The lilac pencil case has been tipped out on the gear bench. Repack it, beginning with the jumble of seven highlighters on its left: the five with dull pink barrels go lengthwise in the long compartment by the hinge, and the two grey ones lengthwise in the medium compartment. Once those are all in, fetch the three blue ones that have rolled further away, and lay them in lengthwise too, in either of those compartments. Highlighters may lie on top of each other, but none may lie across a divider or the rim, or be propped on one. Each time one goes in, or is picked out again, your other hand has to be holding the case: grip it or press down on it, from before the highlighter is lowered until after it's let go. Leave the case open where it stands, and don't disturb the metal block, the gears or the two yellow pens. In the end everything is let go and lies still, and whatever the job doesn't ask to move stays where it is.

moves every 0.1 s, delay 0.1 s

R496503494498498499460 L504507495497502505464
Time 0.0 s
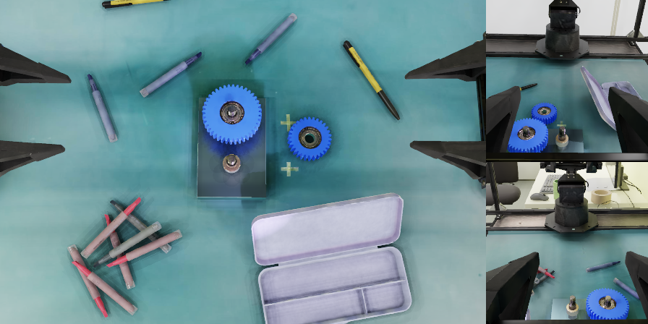C578 R546626290400502499499499600064 L463628288600504500500498400064

R492507487496496497460 L507513490493503509464
R488511478494495495466 L511518485491504514477
R486513472493494494486 L513518482489505516495
R486514470491495493495 L512518482489504516500
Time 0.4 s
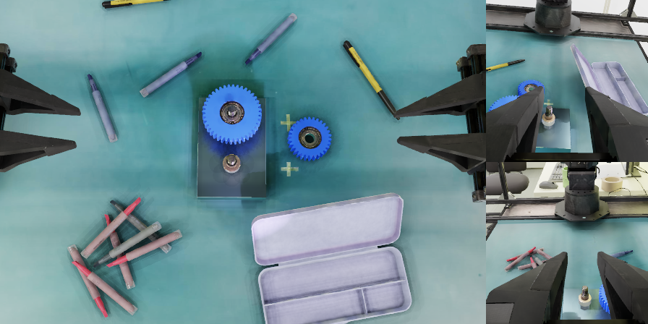C578 R543633284401510494494503600017 L465636285598519495497487401029

R486514472492496492500 L511520483489503517500
R489516473493497491500 L509519483490502517500
R491517473495497491500 L508520483490501518500
R494518473497498491500 L506520483491500518500
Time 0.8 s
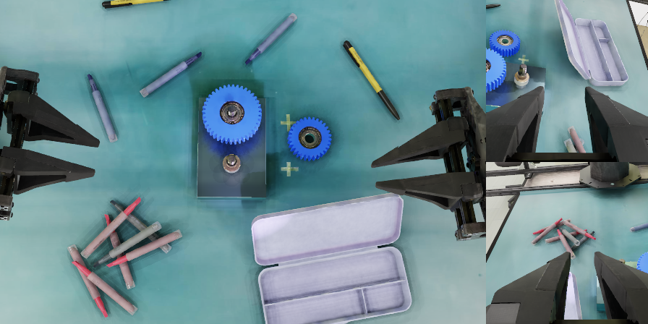C578 R540642274403523488490511599016 L468645279591540489500472404029

R497518474498498491500 L505520484493499518500
R499519474498498490500 L504519485495498518500
R501520475499498489500 L503518486497497517500
R503520477500498489500 L502518487497496517500
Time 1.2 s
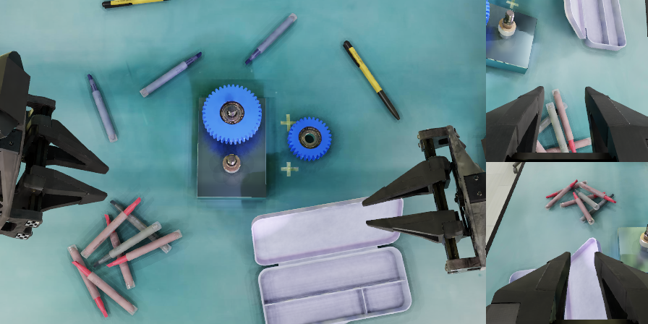C578 R541653266408537485489511599016 L468655274579560487513463408029

R505520477501498490500 L501518489498495517500
R507520478502498490500 L499518490499494517500
R509519478502497490500 L498518491499493517500
R510518479502497490500 L497516491500492516500
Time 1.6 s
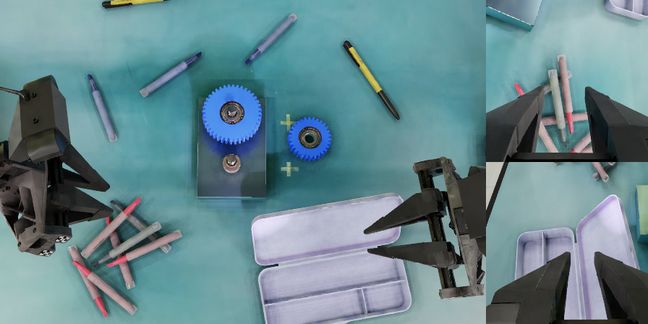C578 R544663259416551485488509599016 L467664271564577491530465411029

R512519480503497490500 L497515493501490516500
R513519480503497490500 L496515494503489515500
R514520480503497490500 L495514495504489515500
R514520482503497491500 L495512496506488513500
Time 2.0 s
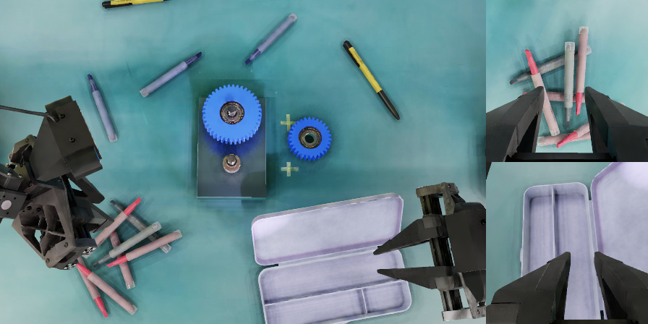C578 R550673254425564486486504599016 L464671269546589501550475417029

R515520482503496491500 L495511498507487513500
R514519485503496493500 L495511499509487511500
R511516486502496495500 L496509500509487509500
R506508489501497497500 L498505499507492505500
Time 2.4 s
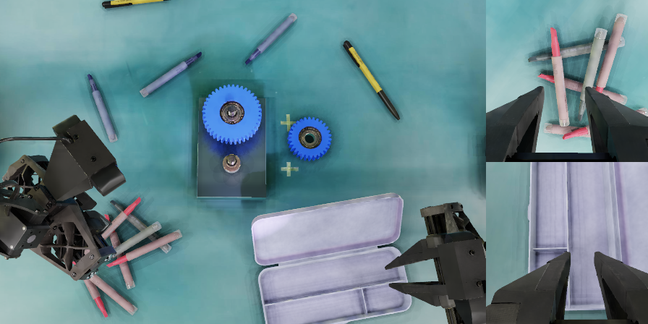C578 R556682250433573488482500598016 L461677269530594516567491427029

R503506493 L499505499506494503500
R501506494 L500507501506494502500
R501506494499499500500 L500507501506495502500
R502503495 L501502500504497501500
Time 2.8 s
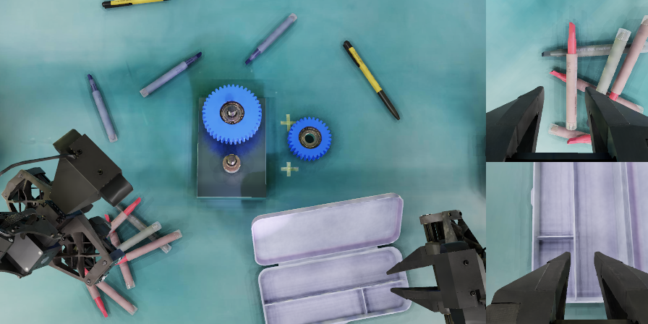C578 R557686249434574488482500598016 L460681269523594525574500432029

R501501496 L502501500
R500500497 L504501499
R500501497 L503502499
R500501498 L502503499
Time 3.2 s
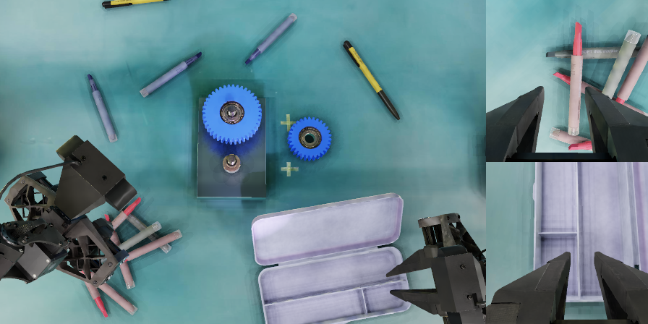C578 R557687248434575488482500598016 L460683269522594527575502434029

R501501498 L501504500
L500503501
R502500499 L499501501
R501499498 L499499502
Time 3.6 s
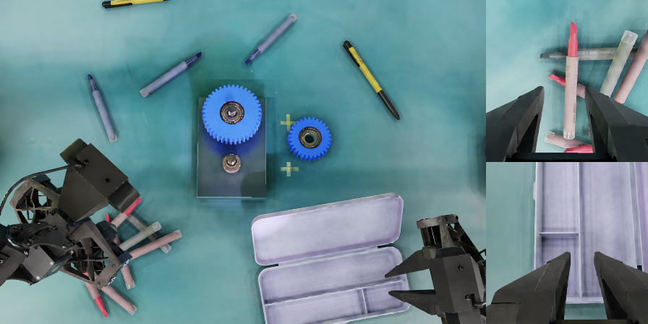C578 R557688248434575488482500598016 L461685268522594526575501434029

R501499499 L499498502
R501498499 L499498501
R501497498 L499498502
R501498499 L498498502
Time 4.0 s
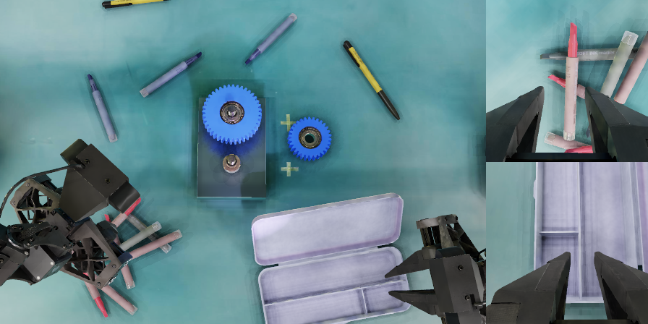C578 R557688248435575488482500598016 L461685269522594527574501433029

R500497499 L499498500
R500498500 L501497500
R500498499 L500498500
hold
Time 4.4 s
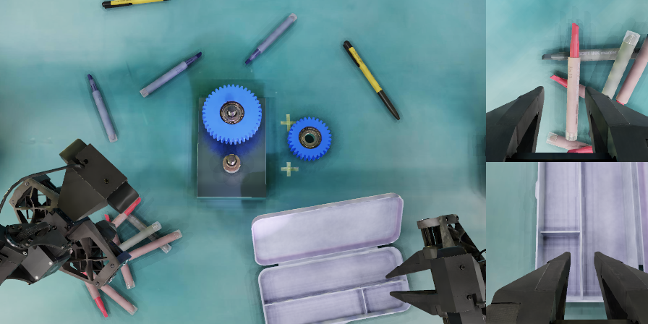C578 R557688248434574487481500598016 L460685269523594527574501433029

hold
hold
hold
R495507500 L501508498
R490513500 L503515496
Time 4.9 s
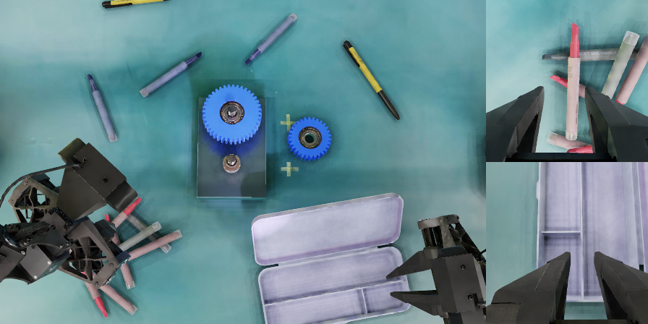C578 R557688247434574487481501598016 L460685269523594527574501433029

R490518501 L503521496501502500500
R491517501 L503521496
R493512501 L501515498
R495510501 L501513499
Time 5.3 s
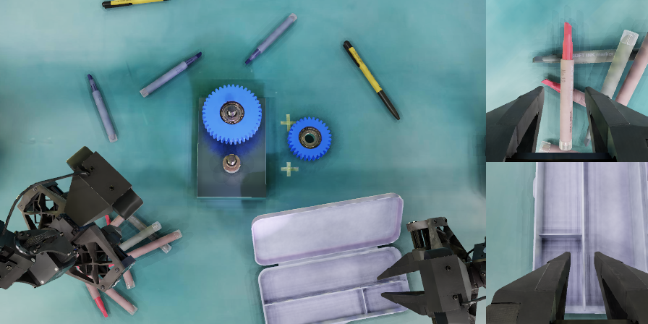C578 R555694247435575486480501598016 L462690268524593527573501432029

R495509501 L500513499500501501500
R496509502 L500513499
R497509503 L500512500
R497508502 L499512501
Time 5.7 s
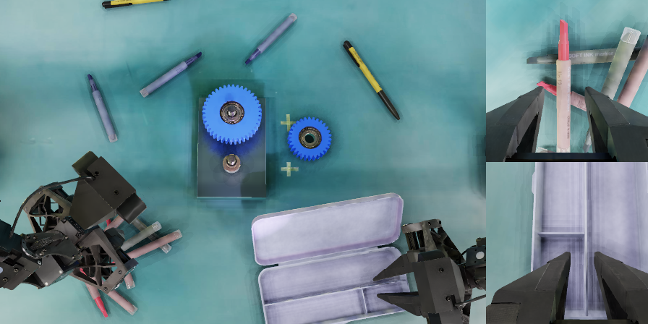C578 R555697247435574486480501598016 L462694267524593526573500431029

R497508503 L499510501
R498508504 L499509501
R498507504 L499509501
R498505504 L499507501
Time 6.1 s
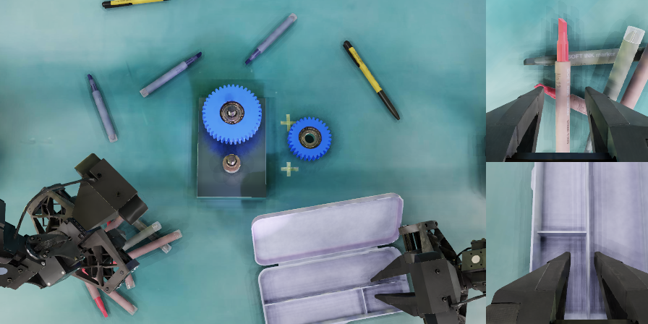C578 R554699246434574486480501598016 L462696267525593526572500431029

R499504504 L499505501
R500504504 L499503501
R500504504 L499503501
R500504504 L499503500
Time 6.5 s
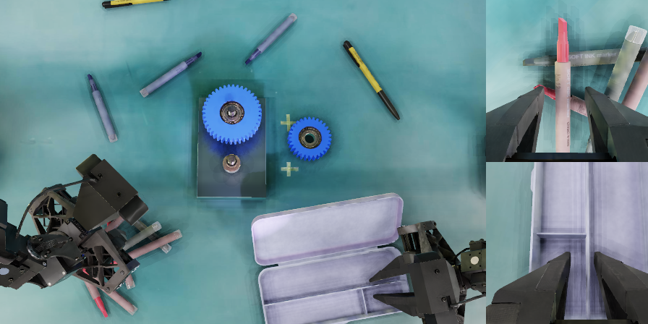C578 R554699247434574486480500598016 L462696267524593526572501431029

R500504504 L500503500
R500504504 L499503501
R500504504
R500503504
R501504504
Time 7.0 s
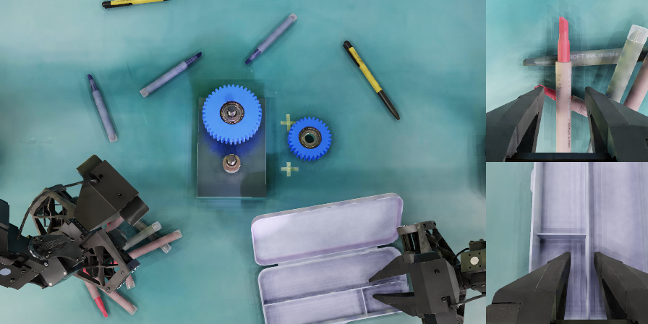C578 R554699246434574486480500598016 L462697267524593527572501431029

R500503504 L500500500500500500471
R500503504 L500500500500500500471
R501503504 L500500500500500500485
R500503504 L499501501500500501491
